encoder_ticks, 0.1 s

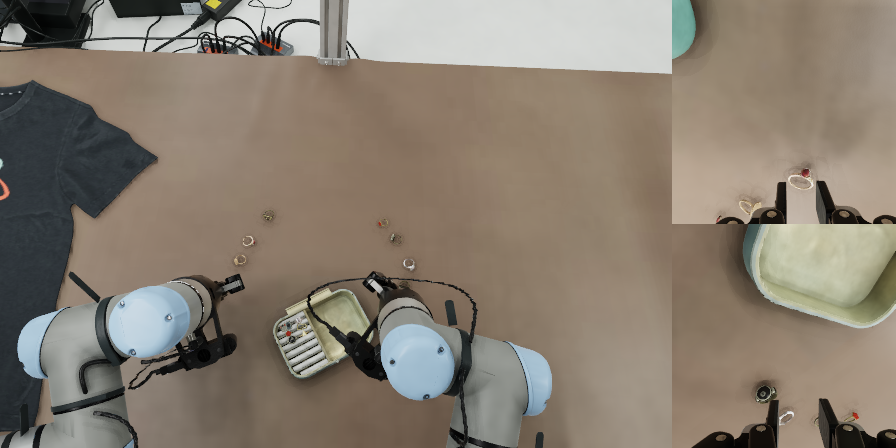R joints 19 -62 100 -79 70 -64, 432 -146 61, 53 -3 -85, 55 78 31, 30. L joints -24 -115 -99 -106 -83 82, 424 170 39, 36 -2 -93, -36 92 -16, 23. Camera 211 -28 844, 40 -1 -92, 3 -100 3
2269,1343,3187,1144,2848,1325,30,1778,734,927,836,1108,2986,23

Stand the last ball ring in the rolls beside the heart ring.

2273,1347,3174,1129,2849,1226,31,1794,739,924,839,1156,3056,23
